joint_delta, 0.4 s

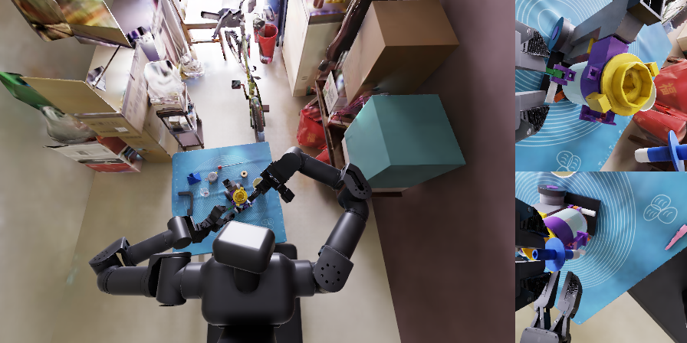R joints -85 -37 84 -99 53 -71 20, 332 -3 298, -20 46 -87, -73 53 44, 14. L joints -1 72 -43 -143 62 35 30, 283 129 172, 51 -40 -76, -64 -76 -3, 23. Camera 74 -34 1341, 35 0 -94, -2 -100 -1

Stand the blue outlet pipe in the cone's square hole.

R457556479482769456224486 L500500500500500500500501
